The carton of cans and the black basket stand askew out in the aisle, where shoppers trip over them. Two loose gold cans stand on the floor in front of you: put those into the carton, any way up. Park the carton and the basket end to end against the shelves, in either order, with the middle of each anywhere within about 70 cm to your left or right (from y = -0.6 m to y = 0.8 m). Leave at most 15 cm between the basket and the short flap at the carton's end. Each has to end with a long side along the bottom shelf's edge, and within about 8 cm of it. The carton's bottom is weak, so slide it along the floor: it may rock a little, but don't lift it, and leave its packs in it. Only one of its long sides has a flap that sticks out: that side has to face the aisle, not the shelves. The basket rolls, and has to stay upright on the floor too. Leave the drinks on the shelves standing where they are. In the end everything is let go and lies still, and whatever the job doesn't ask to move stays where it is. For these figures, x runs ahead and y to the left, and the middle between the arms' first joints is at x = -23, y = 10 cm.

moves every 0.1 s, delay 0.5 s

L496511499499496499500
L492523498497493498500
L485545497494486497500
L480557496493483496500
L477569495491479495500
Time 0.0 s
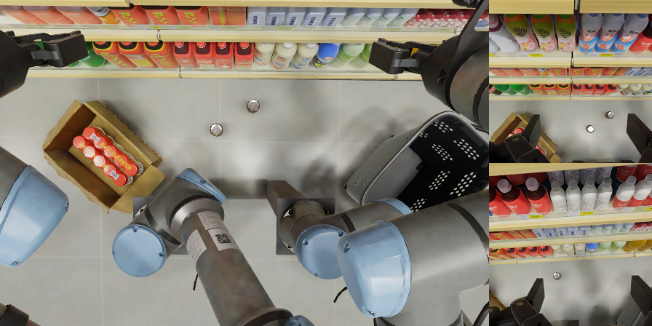C593 R564619290501588547600500499087 L434617290502588547600497502087

L475571494491478494500
L475574494491477494500
L474574494492477494500
L474574494492477494500
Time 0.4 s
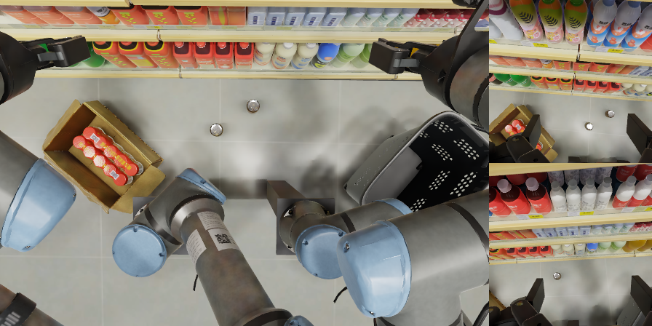C593 R564619290501588547600500499087 L429630289498591542599495516087

L474573493492477494500
L474574492492477494500
L474574492493477494500
L473574492493477493500
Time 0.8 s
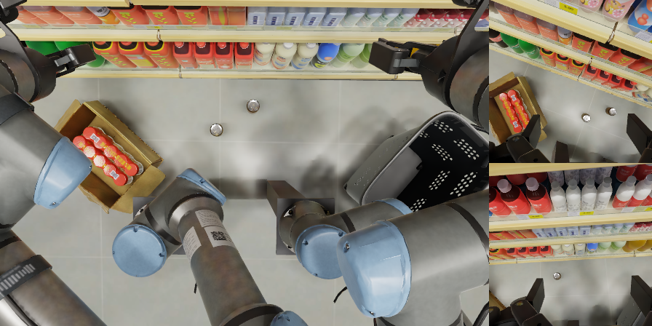C593 R564619290501588547600500499087 L420656287494595531590492543087

L474573491494477493500
L473572490494477494500
L473572490495477494500
L472572490495478494500
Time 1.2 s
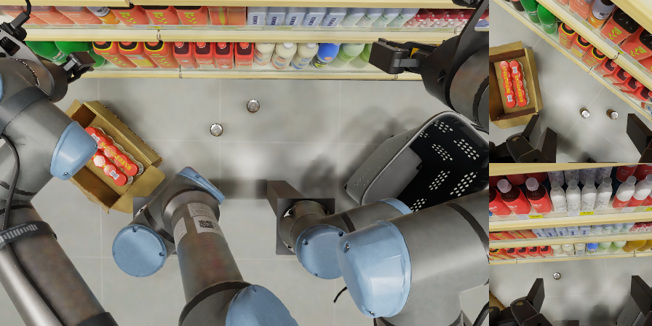C593 R564619290501588547600500499087 L412679285494598521576491565087

L473573489496478494500
L473572488497477494500
L473572488497477494500
L472571488497477494500
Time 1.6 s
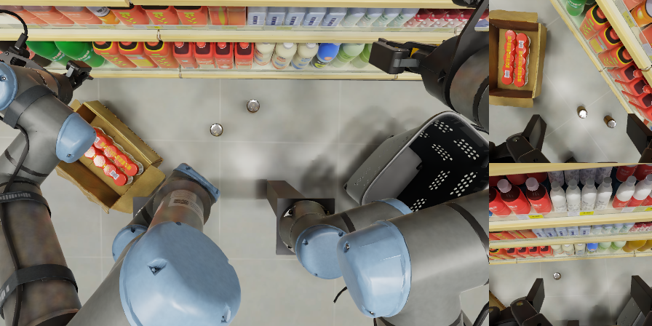C593 R564619290501588547600500499087 L402706282497599512554492584087

L471571488498478495500
L470571487498477495500
L470571487499477495500
L470571487499477495500
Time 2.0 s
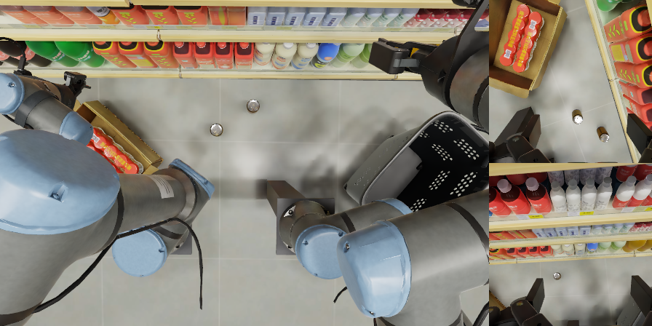C593 R564619290501588547600500499087 L390735278502600506524493597087

L470570486500477496500
L470570486500477496500
L470570486501477496500
L470570485501477495500
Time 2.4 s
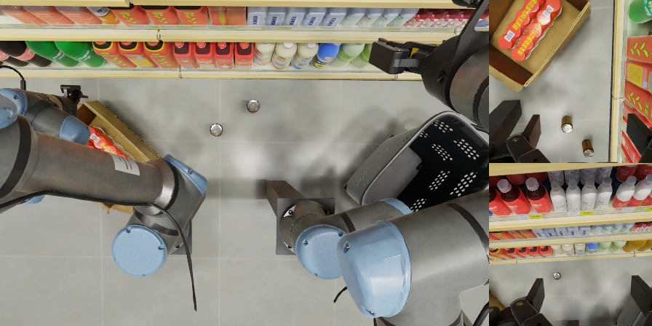C593 R564619290501588547600500499087 L380760274507600505495496600087

L470570485501477496500
L469570485501477496500
L470570485501477496500
L472566486501479496500
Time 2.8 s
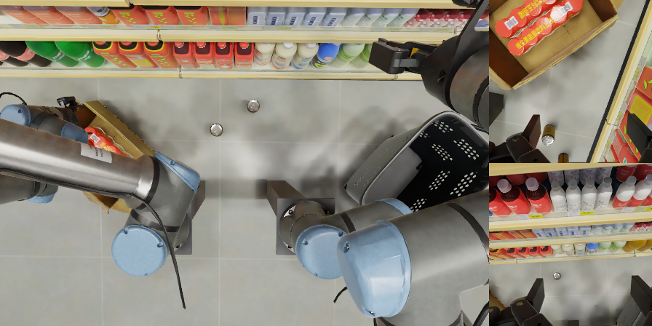C593 R564619290501588547600500499087 L369786269511599507467496594087

L474562487501480496500
L481546490500485497500
L486534492500489498500
L495515497500495499500
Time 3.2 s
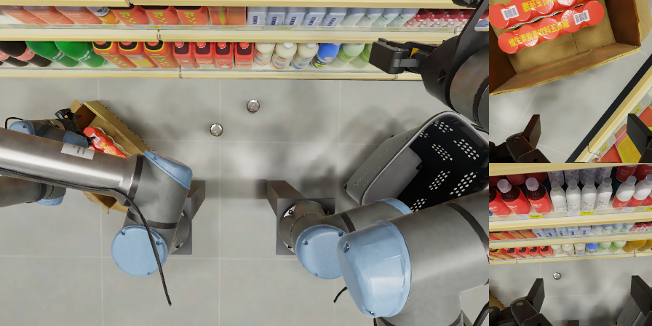C593 R564619290501588547600500499087 L357811264513598512442497581087

L498507498
hold
hold
hold
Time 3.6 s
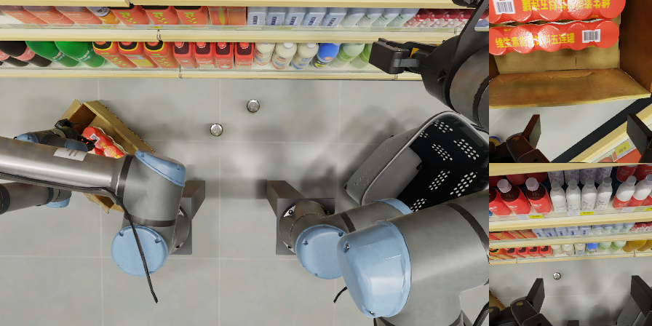C593 R564619290501588547600500499087 L349829261514598515427500568087

hold
L491507494497500502500
L482514489494500505500
L465526478488500510500
L457532473485499513500
L447539467482499515500
L446541466482499515500
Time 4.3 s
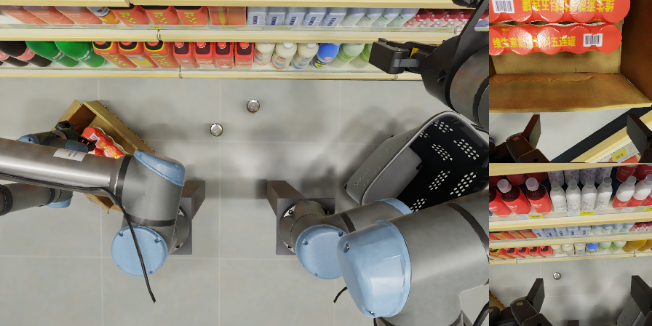C593 R564619290501588547600500499087 L348831260513598515425500566087

L445542465481500515500
L446541465482500515500
L455537467486500511500
L464534470491500507500
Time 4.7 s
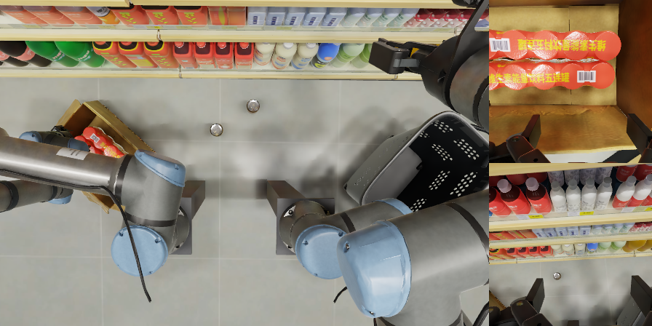C593 R564619290501588547600500499087 L333841251498600499425500566087

L475529474496500503500
L480526478
L487516483
L491509487
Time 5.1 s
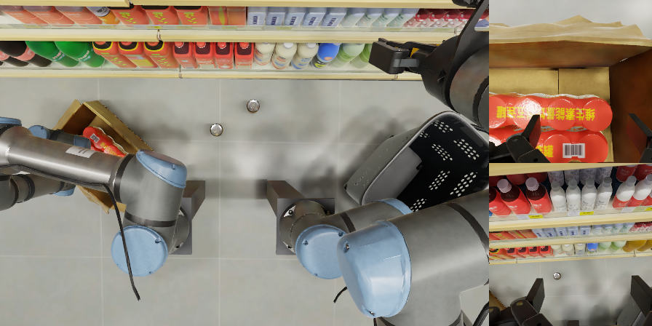C593 R564619290501588547600500499087 L316854241482596479424500565087

L493502489
L492500488500499499500
L491498486500497499500
L489496485500496500500
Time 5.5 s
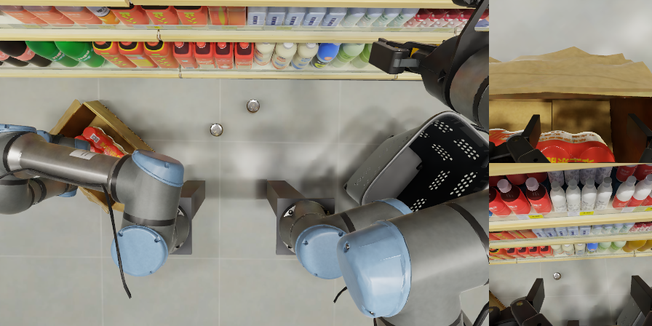C593 R564619290501588547600500499087 L306864232477594474424499565087

L500500500500500500500
L500500500
L508501515
L503502504
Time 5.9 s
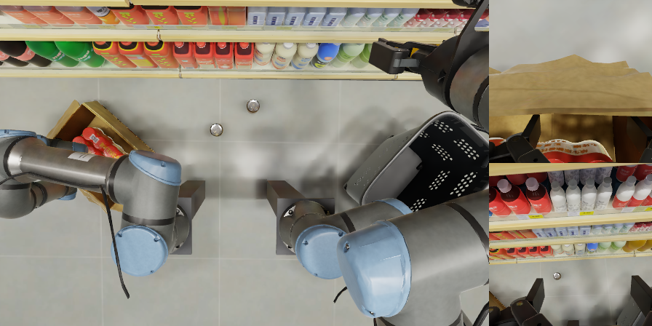C593 R564619290501588547600500499087 L304866229478594474424500565087

L502502503
hold
hold
hold
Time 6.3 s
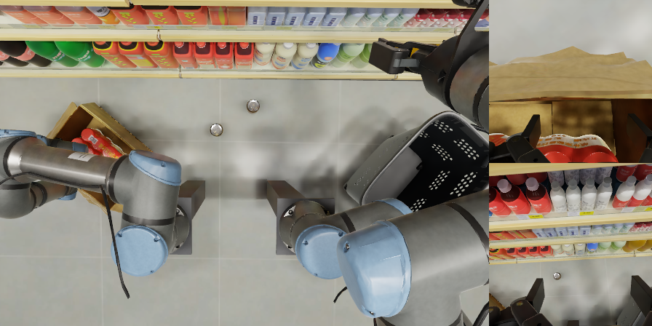C593 R564619290501588547600500499087 L304865229478594474424500565087

hold
hold
L499498497500499500500
L498497494500498501500
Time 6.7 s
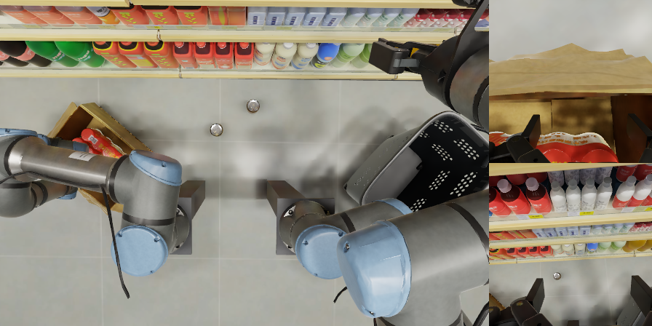C593 R564619290501588547600500499087 L304866229478594474424500565087

L497496492500497501500
L494494492500497501500
L493493492
L492493492500497500500
L491494491
L491494491500497501500
L490493489500497501500
L489492488500496501500
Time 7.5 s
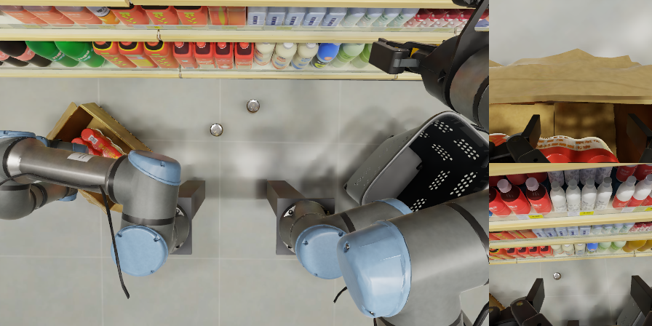C593 R564619290501588547600500499087 L304865226479594474422500562087

L489492488500496501500
L489493488500496501500
L489493488499496501500
L489492488499496501500
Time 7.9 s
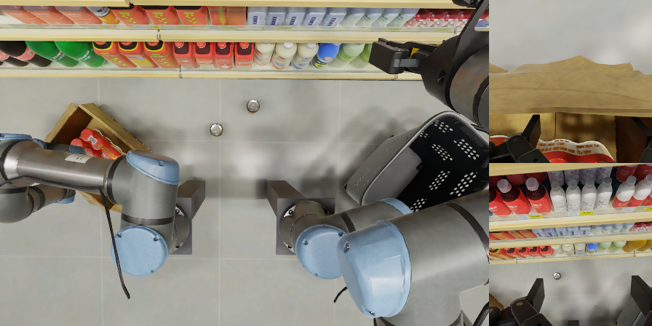C593 R564619290501588547600500499087 L302864224480594473420500560087

L489492488500496501500
L489492488500496501500
L490493489500497501500
L490492489500497501500
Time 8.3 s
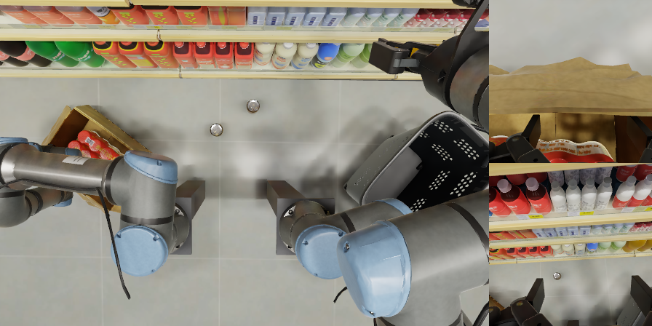C593 R564619290501588547600500499087 L300863220481594472418500557087

L493493495
L497494502
L513498515502499499500
L527501524505500497500
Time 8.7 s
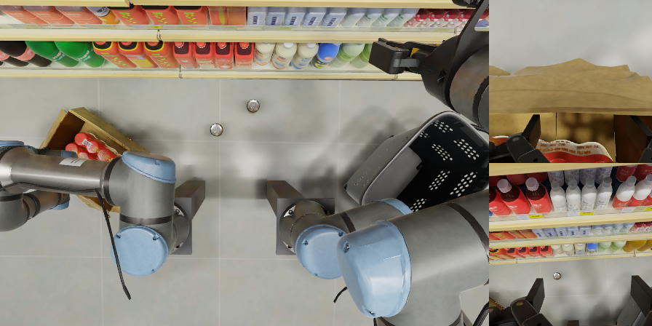C593 R564619290501588547600500499087 L298862216482594471415500553087

L548505526511500494500
L559507524516500492500
L569508521518499491500
L568507521519500491500
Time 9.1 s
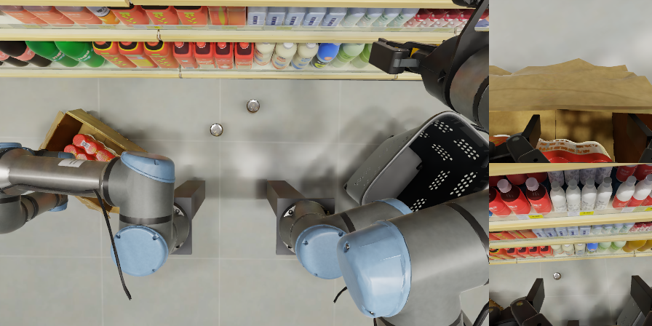C593 R564619290501588547600500499087 L298861216483594471414500551087

L568508521518500491500
L568508521519501490500
L570510522518501490500
L572509522518501490500
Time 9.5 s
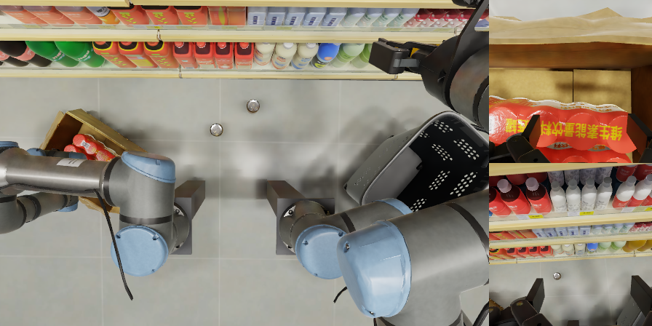C593 R564619290501588547600500499087 L320864225493599488414500551087

L563507520513500493500
L555504517508500496500
L540502513503500498500
L531500511
